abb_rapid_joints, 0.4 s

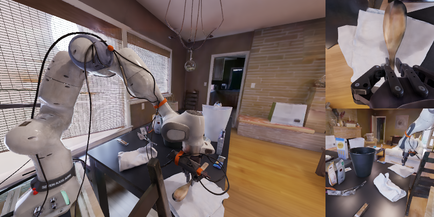R joints -26 25 -15 -122 12 147 -48, 441 -380 82, 2 -1 -100, 0 100 -1, 22. Camera 25 -601 544, 69 69 -23, 71 -71 1
MoveAbsJ [-26.0,24.7,-14.8,-121.6,12.1,147.0,-48.3], vmax, fine, tool0;
g_MoveTo 22.3;

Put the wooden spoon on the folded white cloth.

MoveAbsJ [-29.5,32.2,-17.5,-112.4,15.4,143.1,-39.1], vmax, fine, tool0;
g_MoveTo 0.3;
